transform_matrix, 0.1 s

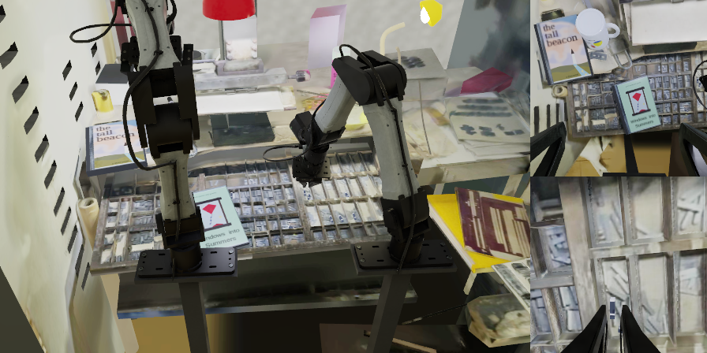R 370 -72 -76, 35 6 -93, -2 -100 -7, 14. L 270 275 315, 48 0 -88, 0 -100 0, 98. Camera -675 101 756, 79 -4 -61, -5 -100 0
right matrix: 0.936 -0.022 0.352 0.370 -0.046 -0.997 0.061 -0.072 0.350 -0.073 -0.934 -0.076; gripper: 0.014
left matrix: 0.877 -0.001 0.480 0.270 -0.002 -1.000 0.001 0.275 0.480 -0.002 -0.877 0.315; gripper: 0.098

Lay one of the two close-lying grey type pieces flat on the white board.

right matrix: 0.935 -0.024 0.353 0.370 -0.049 -0.997 0.062 -0.071 0.351 -0.076 -0.933 -0.083
left matrix: 0.877 -0.001 0.480 0.270 -0.002 -1.000 0.001 0.275 0.480 -0.002 -0.877 0.316
